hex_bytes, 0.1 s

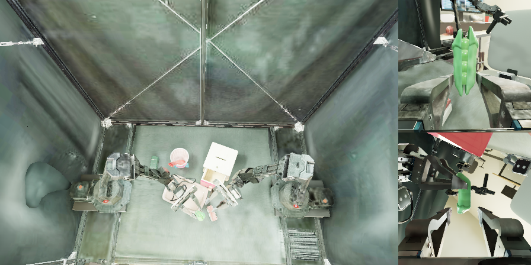R 48 1072 145, -74 1 -67, 61 43 -67, 41. L -8 1101 118, 68 1 -73, -73 1 -68, 31. Camera 1237, 0 90 44, 100 0 0

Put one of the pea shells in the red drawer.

8008008008008008003388008008007FA7FB7FEA3F
